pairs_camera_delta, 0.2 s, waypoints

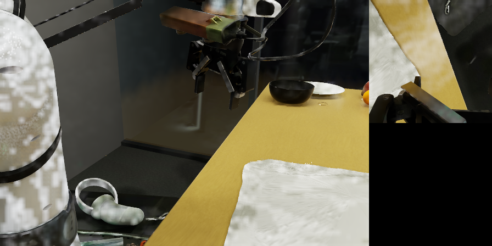R 62 -45 610, -6 87 49, -68 -40 61, 88. Camera 344, 0 -94 -35

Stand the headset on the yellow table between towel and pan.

position x=-64 y=+11 z=+30 rotation rx=-2.3 ry=-20.0 rz=-3.8
